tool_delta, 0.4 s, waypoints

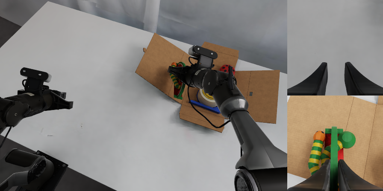R 140 588 419, -20 74 65, 93 34 -10, 8. L -273 579 331, 16 77 62, 97 0 -25, 22. Camera 732, 0 87 49, 100 0 0

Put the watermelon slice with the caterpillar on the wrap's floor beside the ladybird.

R559599537467523539492 L500500500500500500499
